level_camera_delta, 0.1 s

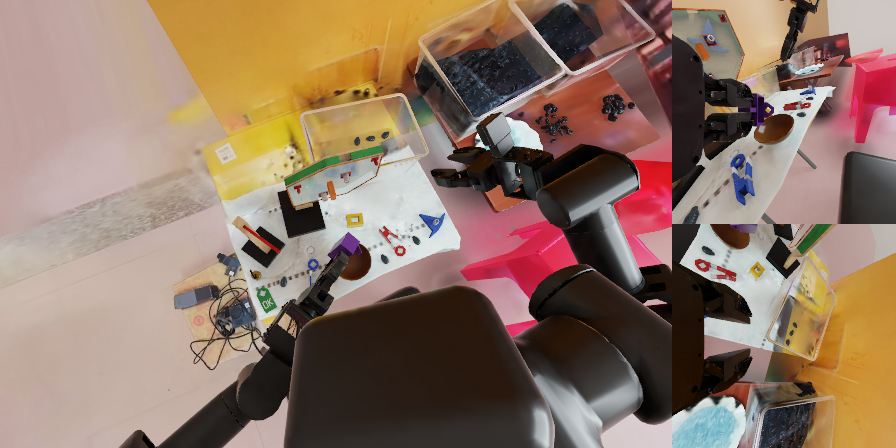R 275 740 364, -43 77 48, 74 0 67, 48. L 11 795 128, 42 48 77, -48 84 -26, 9. Camera 900, 1 96 27, 100 -1 0

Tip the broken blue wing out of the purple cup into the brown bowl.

R500500500500500500501 L511505492511500515491
